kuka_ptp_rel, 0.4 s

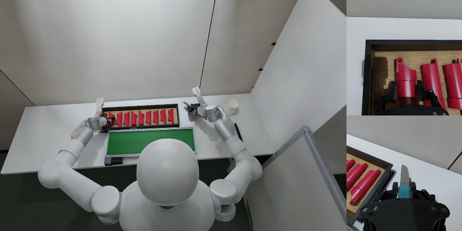R joints 53 39 -48 -80 61 49 0, 641 -179 124, 68 35 -64, 46 -89 0, 23. L joints -81 57 101 -71 -112 29 14, 619 371 45, 63 -9 -77, 3 -99 14, 38. Camera -149 -12 1237, 54 -4 -84, -5 -100 1

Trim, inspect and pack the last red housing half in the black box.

R: GRIP(0.0)
L: PTP_REL {A1 1.67, A2 -0.30, A3 -1.59, A4 0.38, A5 0.95, A6 -0.12, A7 0.02}
L: GRIP(0.0)
